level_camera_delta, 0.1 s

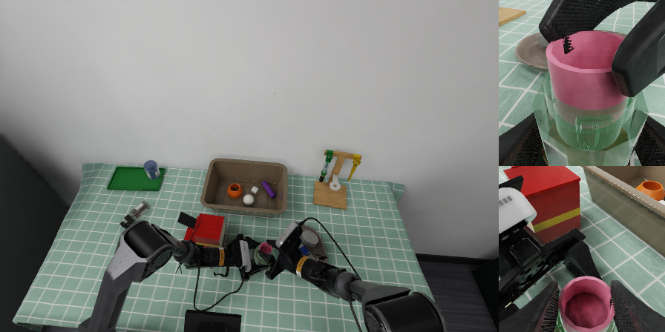R 61 776 334, -66 49 57, 66 0 75, 39. L 55 840 335, 94 31 14, 15 -1 -99, 63. Camera 872, 1 76 65, 100 -1 0

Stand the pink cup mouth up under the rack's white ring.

R502474502501501500461 L500500500500500500459
